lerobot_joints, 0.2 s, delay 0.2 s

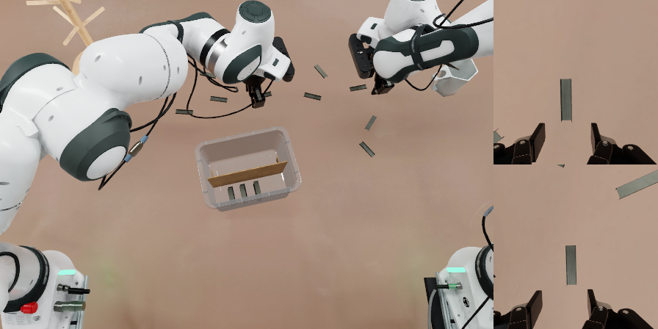R joints 7 30 11 -120 -11 147 -73, 543 -339 27, -1 -1 -100, 98 18 -1, 55. L joints -51 51 7 -81 -5 132 30, 509 13 18, 0 1 -100, -96 -29 0, 56. Camera -93 20 1037, 36 1 -93, -1 -100 -1
{"right_j1.pos": 7.0, "right_j2.pos": 29.7, "right_j3.pos": 11.1, "right_j4.pos": -119.8, "right_j5.pos": -11.4, "right_j6.pos": 147.5, "right_j7.pos": -73.2, "right_grip.pos": 62, "left_j1.pos": -51.1, "left_j2.pos": 51.3, "left_j3.pos": 6.5, "left_j4.pos": -81.0, "left_j5.pos": -5.3, "left_j6.pos": 131.9, "left_j7.pos": 30.0, "left_grip.pos": 63}

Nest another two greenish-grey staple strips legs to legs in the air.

{"right_j1.pos": 7.7, "right_j2.pos": 32.0, "right_j3.pos": 10.6, "right_j4.pos": -118.4, "right_j5.pos": -11.9, "right_j6.pos": 148.7, "right_j7.pos": -72.7, "right_grip.pos": 63, "left_j1.pos": -50.8, "left_j2.pos": 52.5, "left_j3.pos": 6.4, "left_j4.pos": -79.7, "left_j5.pos": -5.6, "left_j6.pos": 132.0, "left_j7.pos": 30.2, "left_grip.pos": 63}
